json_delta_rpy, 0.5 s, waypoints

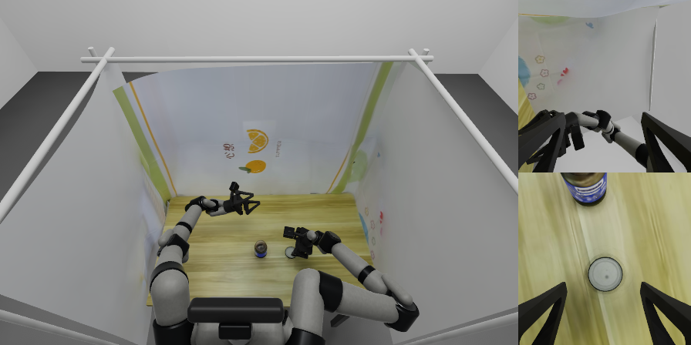R 372 -193 84, 9 45 -89, 98 -19 0, 75. L 513 -14 238, 8 -93 35, -12 34 93, 77. Camera -109 -44 1189, 63 1 -78, 2 -100 0

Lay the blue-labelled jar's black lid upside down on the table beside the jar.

{"right": {"position": {"x": -1.9, "y": 3.0, "z": 1.0}, "rotation": {"roll": 0.6, "pitch": 0.1, "yaw": 0.2}, "grip": 0.85}, "left": {"position": {"x": 1.4, "y": -0.5, "z": 3.0}, "rotation": {"roll": 0.2, "pitch": 0.0, "yaw": 0.1}, "grip": 0.87}}
